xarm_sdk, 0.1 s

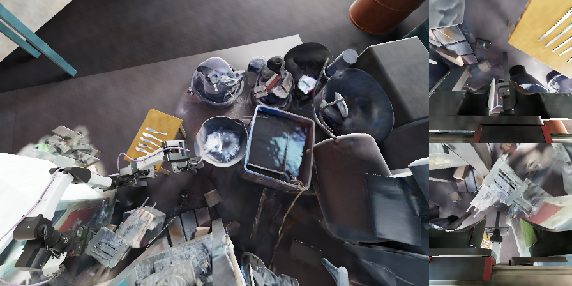R 276 -273 589, 48 -1 -88, -1 -100 0, 87. L 10 23 343, 0 -10 -99, -99 13 -1, 34. Camera 221 358 1477, -26 7 -96, 24 97 1
right.set_servo_cartesian([276.0, -273.2, 588.8, 179.8, -28.4, -0.4])
right.set_gripper_position(848)
left.set_servo_cartesian([9.8, 23.2, 343.0, -179.4, -5.8, -97.5])
left.set_gripper_position(330)

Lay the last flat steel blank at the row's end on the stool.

right.set_servo_cartesian([276.0, -273.2, 588.8, 179.9, -28.4, -0.5])
right.set_gripper_position(850)
left.set_servo_cartesian([46.0, 57.0, 355.9, -180.0, -3.6, -93.4])
